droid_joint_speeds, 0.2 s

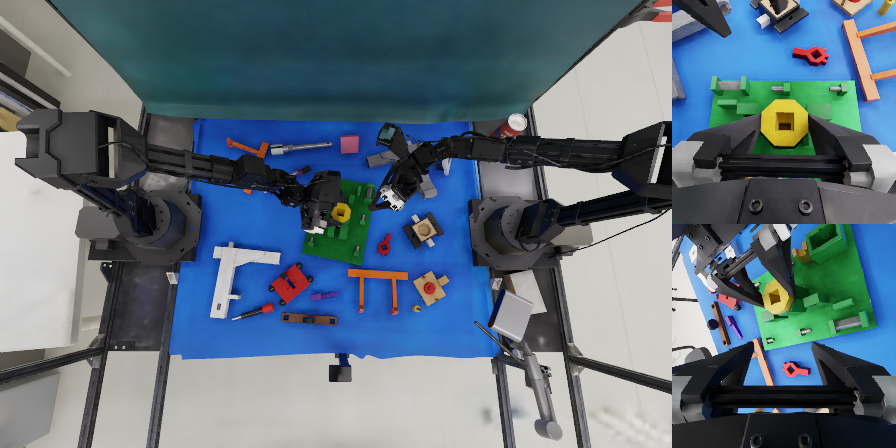R joints -25 -6 40 54 40 -27, 55 -96 142, -29 57 -77, 73 -39 -56, 65. L joints 12 15 32 90 -18 -73, 36 -12 82, -14 -73 -67, -98 19 0, 50. Camera -147 15 801, 21 -2 -98, 2 -100 2

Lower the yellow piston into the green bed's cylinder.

[0.00, 0.00, 0.00, 0.00, 0.00, 0.00, 0.00, 0.00, 0.00, 0.00, 0.00, 0.00, 0.00, 0.04]
